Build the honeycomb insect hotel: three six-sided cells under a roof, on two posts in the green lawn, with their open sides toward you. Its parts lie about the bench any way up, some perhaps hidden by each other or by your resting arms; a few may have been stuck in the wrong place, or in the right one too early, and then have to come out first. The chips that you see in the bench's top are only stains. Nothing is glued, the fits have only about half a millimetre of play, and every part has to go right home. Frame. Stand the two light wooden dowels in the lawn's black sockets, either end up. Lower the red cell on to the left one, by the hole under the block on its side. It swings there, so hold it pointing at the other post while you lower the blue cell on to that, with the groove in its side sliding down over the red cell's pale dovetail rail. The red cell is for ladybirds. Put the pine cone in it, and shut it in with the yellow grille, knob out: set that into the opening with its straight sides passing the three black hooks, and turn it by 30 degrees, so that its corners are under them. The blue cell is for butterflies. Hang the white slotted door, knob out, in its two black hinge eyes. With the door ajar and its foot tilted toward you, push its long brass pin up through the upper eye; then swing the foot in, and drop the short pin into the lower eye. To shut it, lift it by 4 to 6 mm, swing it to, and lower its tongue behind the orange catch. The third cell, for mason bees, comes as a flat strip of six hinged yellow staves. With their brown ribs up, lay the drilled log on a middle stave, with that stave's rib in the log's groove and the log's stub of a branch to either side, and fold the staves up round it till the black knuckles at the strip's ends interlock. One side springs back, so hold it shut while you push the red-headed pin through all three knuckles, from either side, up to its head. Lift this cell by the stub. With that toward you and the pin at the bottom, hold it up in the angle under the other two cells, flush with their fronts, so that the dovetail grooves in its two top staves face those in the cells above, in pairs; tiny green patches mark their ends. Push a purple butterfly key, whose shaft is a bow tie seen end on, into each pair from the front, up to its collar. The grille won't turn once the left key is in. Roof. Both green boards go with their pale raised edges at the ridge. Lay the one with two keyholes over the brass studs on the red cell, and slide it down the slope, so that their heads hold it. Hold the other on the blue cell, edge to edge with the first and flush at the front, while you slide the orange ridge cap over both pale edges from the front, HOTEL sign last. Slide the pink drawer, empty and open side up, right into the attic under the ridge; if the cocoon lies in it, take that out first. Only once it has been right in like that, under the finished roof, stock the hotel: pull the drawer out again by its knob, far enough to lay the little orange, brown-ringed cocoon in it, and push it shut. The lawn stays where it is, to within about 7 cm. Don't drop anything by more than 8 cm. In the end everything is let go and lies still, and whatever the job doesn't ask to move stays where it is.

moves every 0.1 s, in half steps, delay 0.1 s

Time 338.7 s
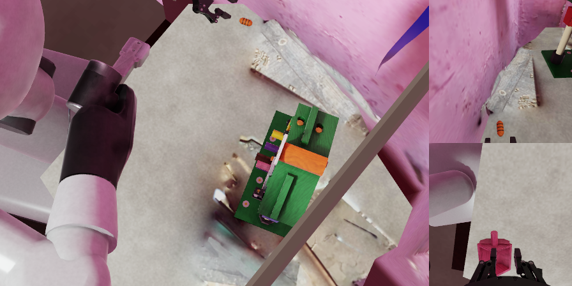C580 R449818311496600494590501456026e452712246 L508823376576558471463502407030e410752449

R486508507492498503500
R487506507494500502500e510484539
R487506507494500502500e506482536
R491504503494498502500
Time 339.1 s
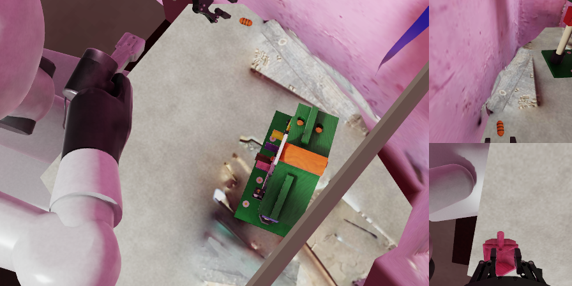C580 R446819313495599489590500457026e455708255 L508823376576558471463502407030e410752449

R489506506494498502500
R491506503
R494502502
hold
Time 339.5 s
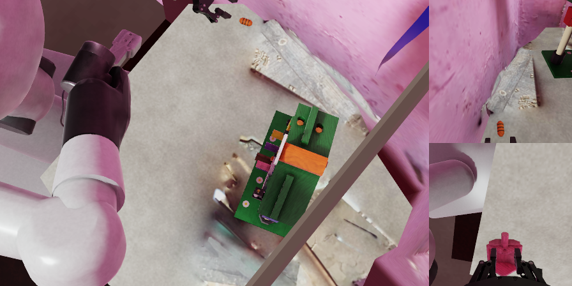C580 R445820314494599486591500458026e456708259 L508823376576558471463502407030e410752449

hold
hold
R496522495498502501500 L515514495
R495538493 L528526488
R494538494 L527522486500498500500
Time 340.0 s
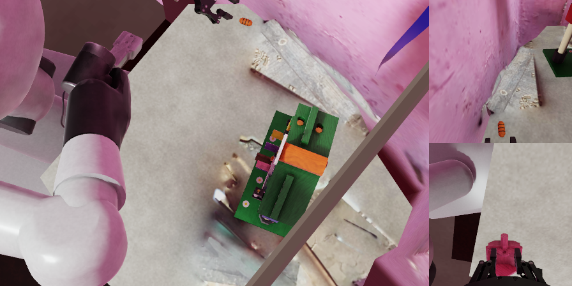C580 R445822313494599485590499457026e456709260 L509825376576559471463503407030e411754448

R494530494499502503500 L522516486
R494526496 L521514488
R497522497e502538489 L517512490
R495518498e501538485 L514510491
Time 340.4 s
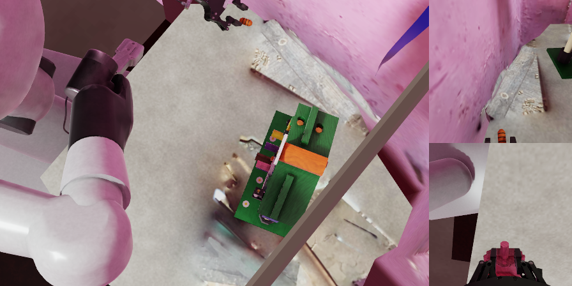C580 R444828312494599484590499457026e457714260 L514829374576559472464503407030e413760445

R494512500 L508506493
R496510501 L508506493
R499514498 L508508493
R499516496 L510508492
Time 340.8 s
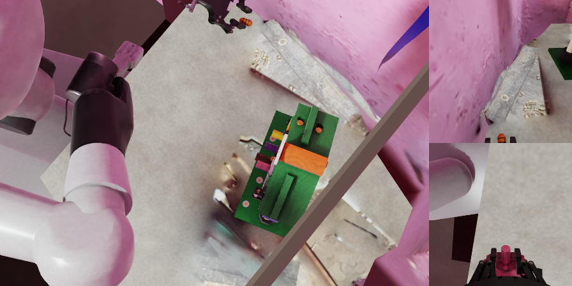C580 R444830311493599485590499456026e457718258 L516830373576559472464503407030e415762444

R495516498 L510508492
R496510499e499522492 L506504494
R498504501e499518492 L503500497
R499500503501502502473 L501500497498498501471
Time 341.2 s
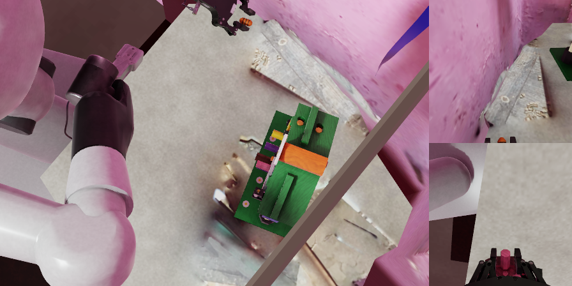C580 R444833311493599484590499457026e458721258 L517831373576559472464503407030e415764443

R498500501501500502473 L501500497498498501471
R498500501501500502484 L501500497498500501483
R498500501500500500488 L499500498500500500489
R498500501500500500488 L499500498500500500489
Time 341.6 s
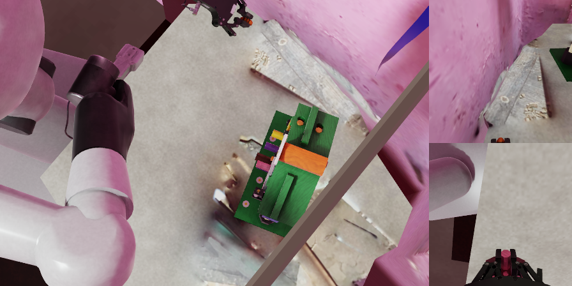C580 R444833311493599485590500456012e457722257 L517831372576559472464503407012e415764443

R498500501500500500488 L499500498500500500489
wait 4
R502474499 L500472494
R504446499500498500490 L502446489
R519442493501488497490 L510442473499502498490
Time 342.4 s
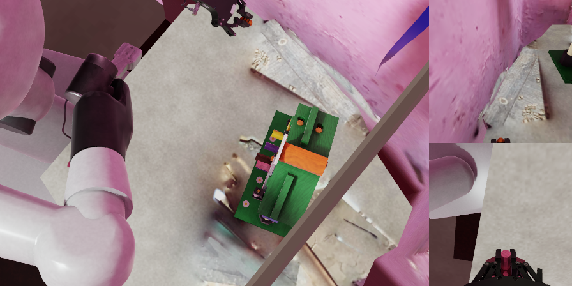C580 R442829311492598485590501456012e457720257 L517828371576559472464502407012e416764443

R524452489501482497490 L512452462499504498490
R527464486504474499490 L517454447499504496490
R531474485506468500490e487484469 L521456439499504496490
R514488491503484501490e493474492 L516472460
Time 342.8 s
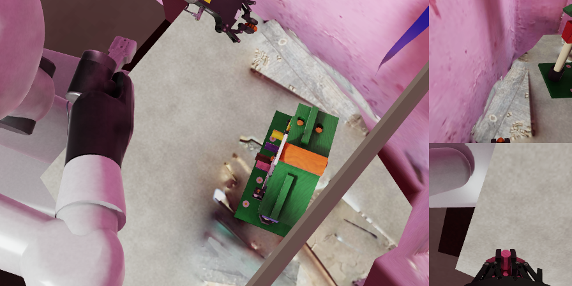C580 R447821309495599486596501473012e455715252 L520819363576559471462503408012e419766441

R522484484501480497490 L516472460497504497490
R527480482504468499490 L516470450499504498490
R512488492503484503490e493462498 L514472463
R521484486501482497490e492456503 L513466464497504497490
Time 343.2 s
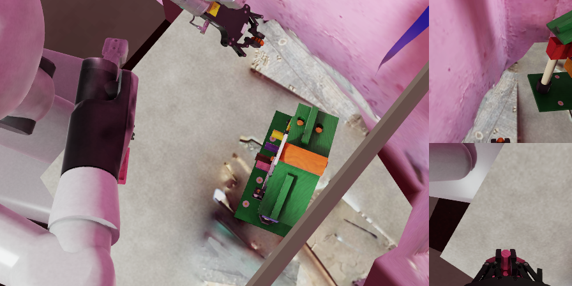C580 R450818307496599488599502489012e453712247 L522814354576557469460503408012e423772436

R531480480503468497490 L510460456497506497490
R531478478502466499490 L507442449496506495490e516528467
R532476476502466499490e478414521 L501438455498506494490e514528467
R534476475501464497490e473416520 L500432458496506495490
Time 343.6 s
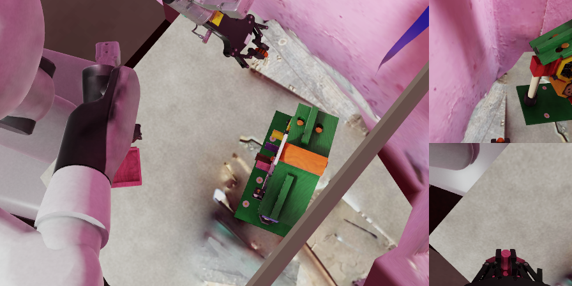C580 R455815305499600491599503512012e450702248 L523805346575556465456503410012e427776431

R539474471501466496490 L499432460496506495490
R521484482501480497490 L500456477496504495490
R523484481501480497490 L498458475496504495490
R525482481502470499490 L496448470499504496490
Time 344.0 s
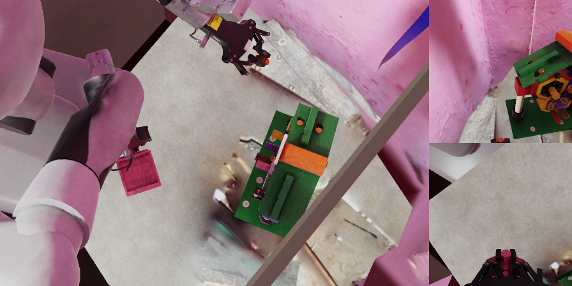C580 R460811301501600493594501533012e446691250 L523795339575553461453502412012e430780427

R524486483499482498490e487494481 L498458475
R530480489499482498490e489498481 L498456475497504497490
R537474495502470499490 L495446468499506496490e535506479
R531478493501482497490 L499456475496504495490e533496492
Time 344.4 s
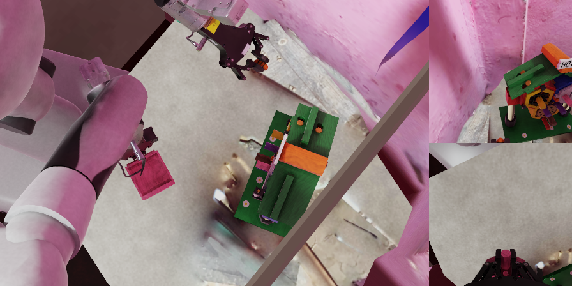C580 R464808299502600494586501551012e444688248 L522786334575552458450502413012e433782422

R539472497499484496490 L501482491
R553462505496476495490e496492501
R553464505495480493490e497498499
R549466512499480496490 Le517482519
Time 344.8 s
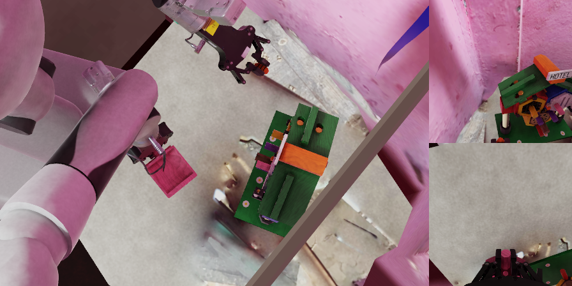C580 R472802299506600493577500564012e442685249 L521782331575550457449502414012e437782422

R555462512499476496490 Le521478522
R557460511497478492490 L503500503
R557458511495478493490
R560456513496474495490e505504507
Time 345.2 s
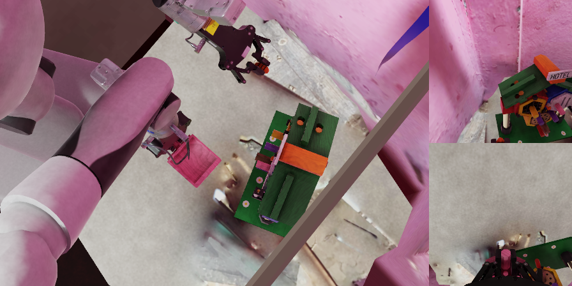C580 R482795301509599493565500576012e442684251 L522782332575550457449503414012e439779424

R559458511498478494490e507508502 Le516484515
R550470510499482496490 Le519482517
R549476506497482497490
R543482506499484496490
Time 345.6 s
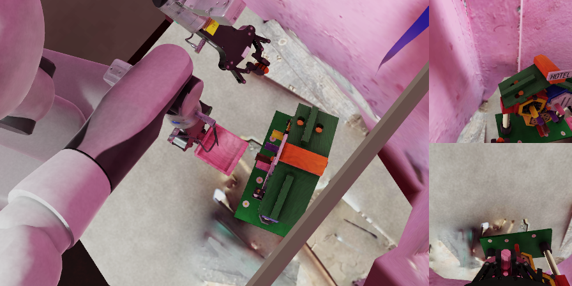C580 R493787303513599492551500586012e443684252 L522782332575550457449502414012e441778425

R534486505499486496490
R528492501499490498490
R523496500500494500490 Le512488511
R520498497500496500490 Le512488511
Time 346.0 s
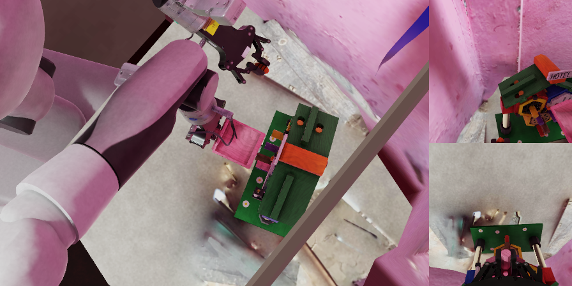C580 R499785304515599493543500590012e444684254 L521782331575550457449502414012e441777426

R518500496
R515500495497496499490
R515500495
R516498497500496500490
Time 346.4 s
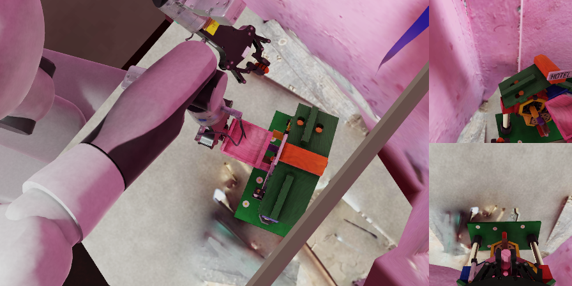C580 R503785304515599494540500591012e445686255 L522782332575550457449502414012e442776427

R513498495
R507500495
R503500497
hold
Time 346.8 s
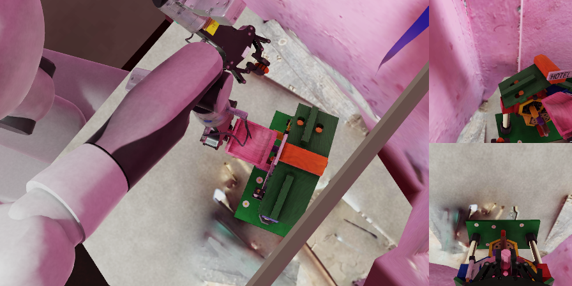C580 R504785304515599494539500592012e446686255 L522782332575550457449502414012e442776427

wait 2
R507500495
R513500495
R511500496
R509500497
R511500494
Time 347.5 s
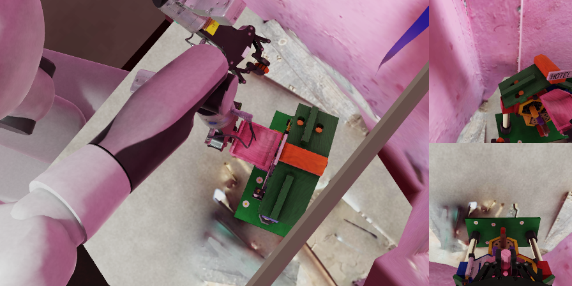C580 R506785303515599494539499592012e446687255 L522782332575550457449502414012e442776427

R509500495
R506500498
hold
hold
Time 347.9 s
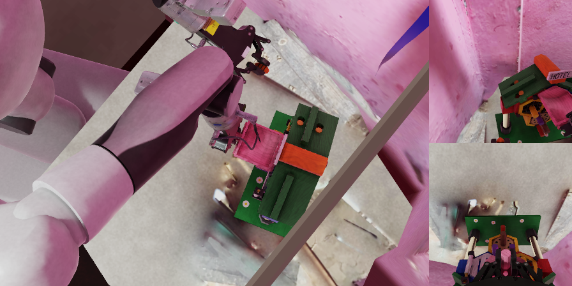C580 R508784302515599494539499592012e446687255 L522782332575550457449502414012e442776427

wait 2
R499500498500498500490
R500502500
R502502499
R502500499503498501490
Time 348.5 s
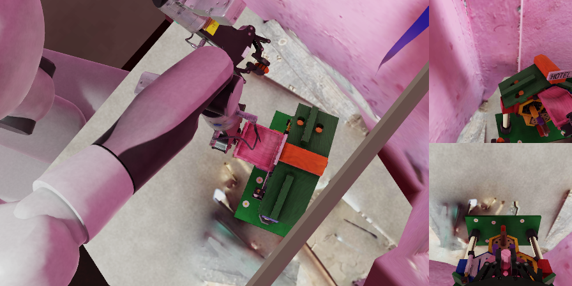C580 R508785302515599494538500592013e446687255 L522782332575550457449502414012e442776427

R506500498
R511500496
R511500496
R509500497
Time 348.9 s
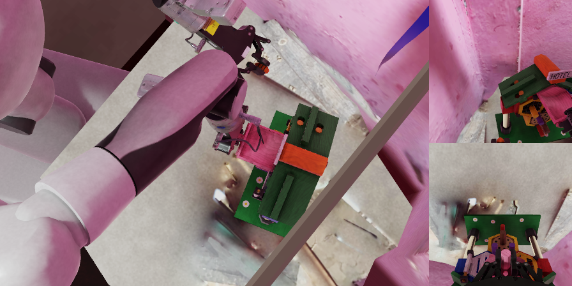C580 R509785302515599495538499593013e447688255 L522782332575550457449502414012e442776427

R509502495
R509502495
R506502498
hold
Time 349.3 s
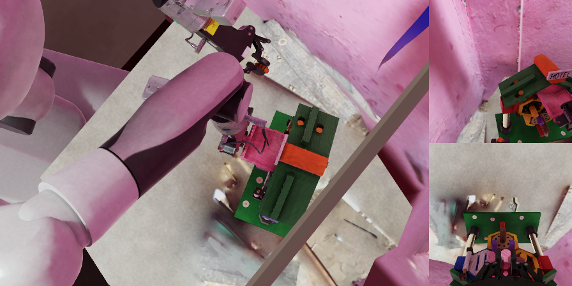C580 R511784301515599495538499592013e447689255 L522782332575550457449502414012e442776427

hold
hold
R505502496
R511502494
R511502494
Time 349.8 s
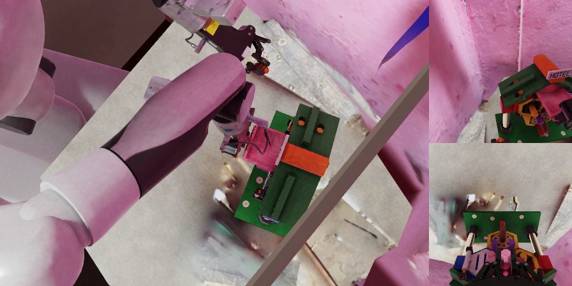C580 R512785301515599495538499593012e448689255 L522782332575550457449502414012e442776427

R511502494
R511502494
R511502494
R511502494
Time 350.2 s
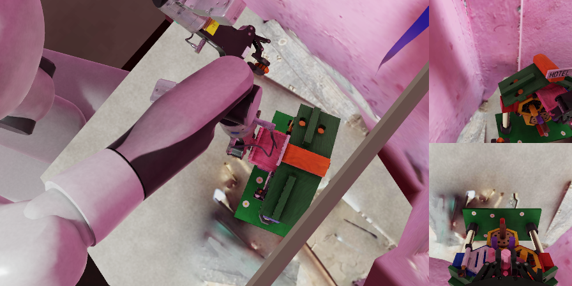C580 R514785300515599495538499593012e448690256 L522782332575550457449502414012e442776427

R513502493
R511502494
R511502494
R511502494
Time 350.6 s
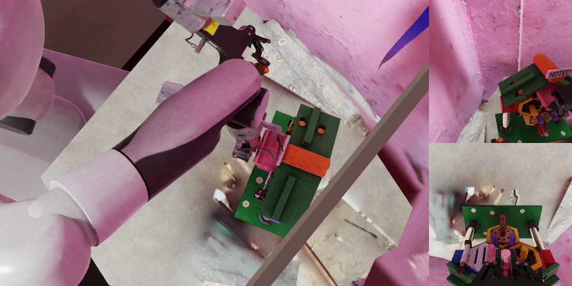C580 R517785299515599495538499593012e449691256 L522782332575550457449502414012e442776427

R511502494
R511502494e505514496
R512502492
R511502494
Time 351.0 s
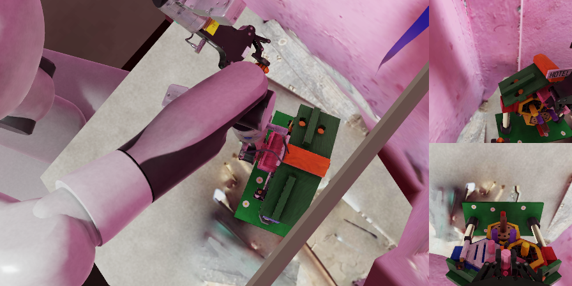C580 R519785298515599495537499593012e450693256 L522782332575550457449502414012e442776427

R511502494
R513502493
R511502494
R511502494
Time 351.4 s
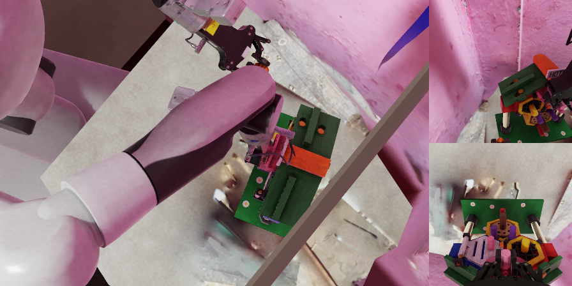C580 R522785297515599495538499593012e451694257 L522782332575550457449502414012e442776427

R512502492
R510502492
R510502492
R510502492
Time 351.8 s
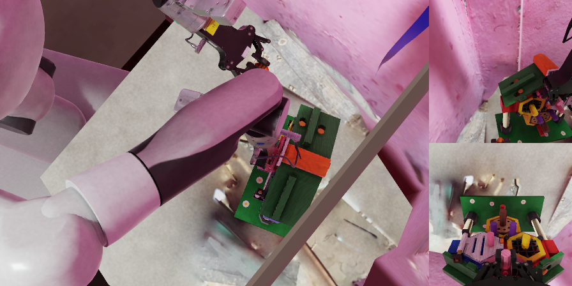C580 R524785296515599496538499593012e451696257 L522782332575550457449502414012e442776427

R512502492
R512502492
R507504495
R501502497
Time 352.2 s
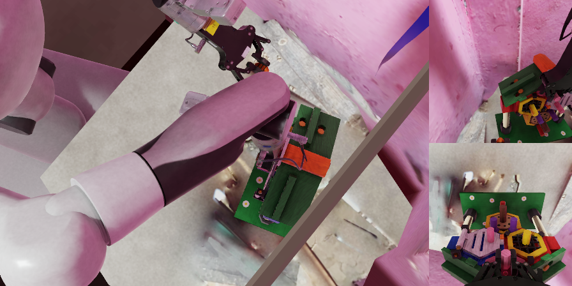C580 R526785295515599495537499593012e452697258 L522782332575550457449502414012e442776427

R500500500
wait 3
R494500502
R489500504
R487500505
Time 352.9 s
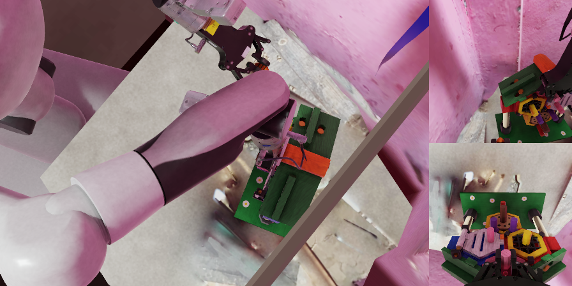C580 R526785295515599495538499593012e452697258 L522782332575550457449502414012e442776427

R487498505
R486498507
R487498507
R486498507
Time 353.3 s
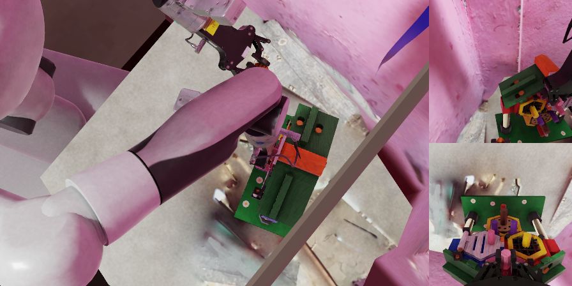C580 R523785296515599495538499593012e451695257 L522782332575550457449502414012e442776427

R486498507
R487498507
R487498507
R486498507
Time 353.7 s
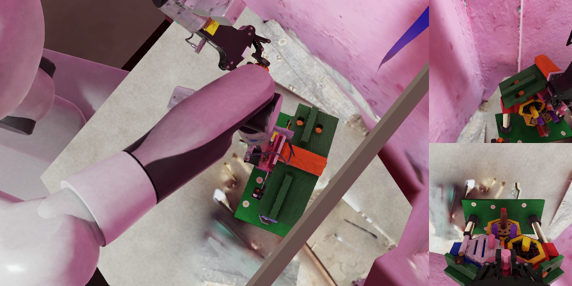C580 R521785297515599494538500593012e451694257 L522782332575550457449502414012e442776427

R487498507
R487498507
R486498507
R488496508
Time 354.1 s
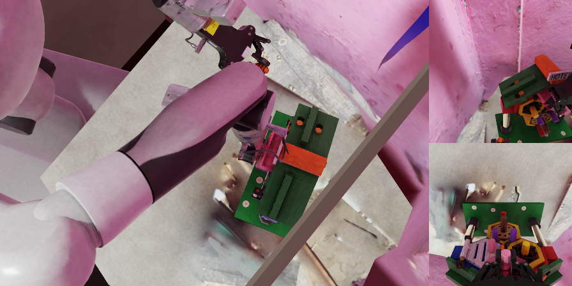C580 R518785298515599494538499593012e450693256 L522782332575550457449502414012e442776427

R488496508
R486496507
R487496507
R489496506
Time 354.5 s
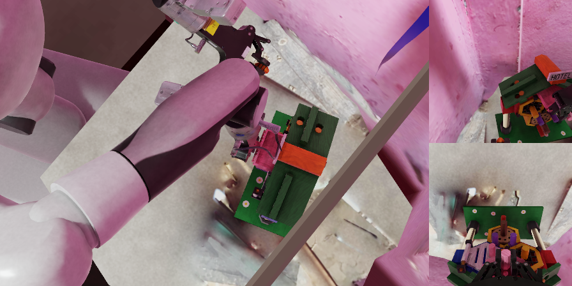C580 R516785299515599494538500593012e449692255 L522782332575550457449502414012e442776427

R488496508
R488496508
R494496506
R499496503
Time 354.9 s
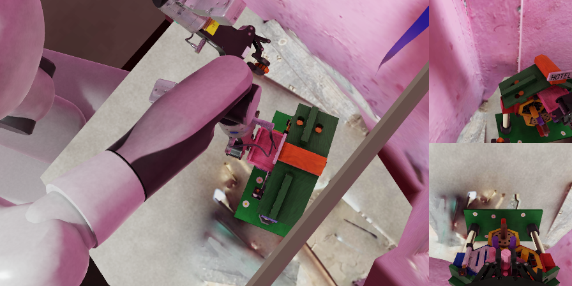C580 R514785300514599494538500593012e448691255 L522782332575550457449502414012e442776427

R501496502
R501496502
R501496502
R501496502
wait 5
R501500502500500500514
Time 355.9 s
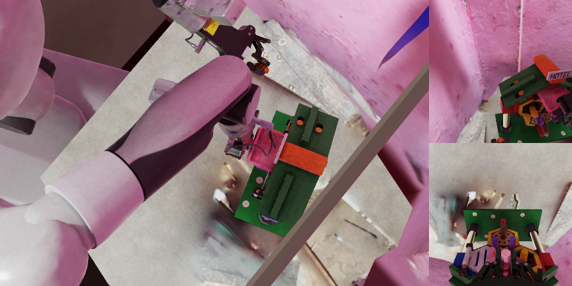C580 R513784300515599495538499593012e448691255 L522782332575550457449502414012e442776427

R500500500500500500514
R500500500500500500511
hold
hold
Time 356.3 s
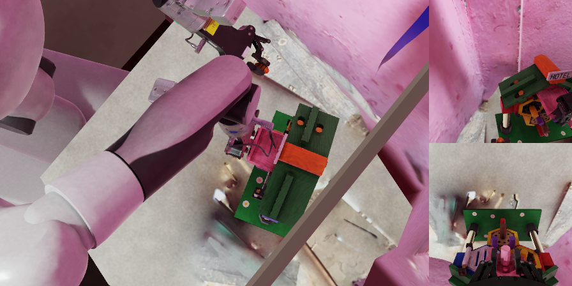C580 R514784300515599495538499593024e448690255 L522782332575550457449502414012e442776427

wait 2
R496480499
R490458497499498498500
R485452476500490494500
R478460457499486490500
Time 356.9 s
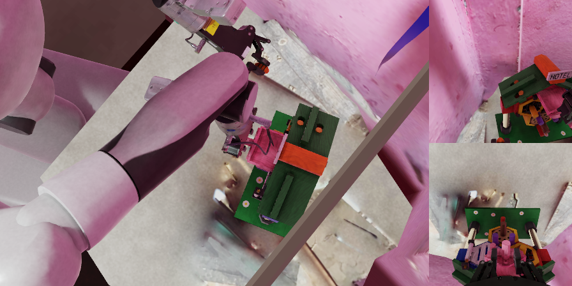C580 R512780299516599495536499593024e446688253 L522782332575550457449502414012e442776427

R474472439498486488500
R470482434496482489500 L500498500
R472486440497486491500 L499498498
R473486442498486488500 L500494487500502500490
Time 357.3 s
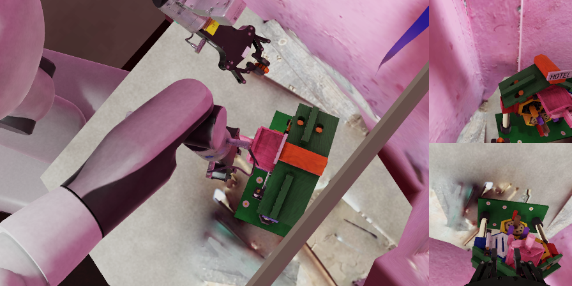C580 R507774288524597496524498597024e436683241 L522782332575550457449502414012e443776427

R471486436497484486500 L500490477e522502484
R472488440499486490500 L499490475500504500490e526502484
R473488442499486490500 L500484464500506500490
R472488438496484489500 L500480453500506500490
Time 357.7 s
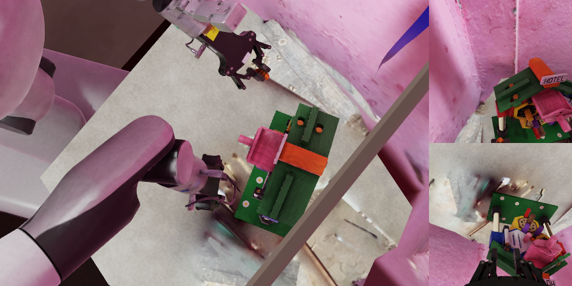C580 R501772276533594497512499599024e424683229 L521780328574550456447503415012e446777424

R473488442499486490500e435538432 L502476451499506498490
R485494469500494494500e465534455 L499474445499508498490e544502457
R493502492 L500472434500510500490e550498450
L501478455500506500490
